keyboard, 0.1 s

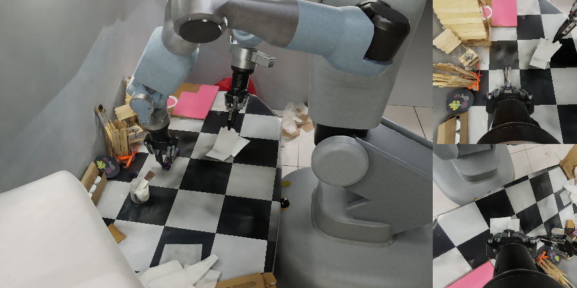R 42 746 1113, -18 95 -25, -56 -31 -77, 8. L -145 794 994, 5 97 25, 98 0 -21, 23. Camera 817, 0 59 81, 100 0 0

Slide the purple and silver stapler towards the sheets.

R> d5 f9 w6 i2 l1 x7 L> d5 r1 w6 x7
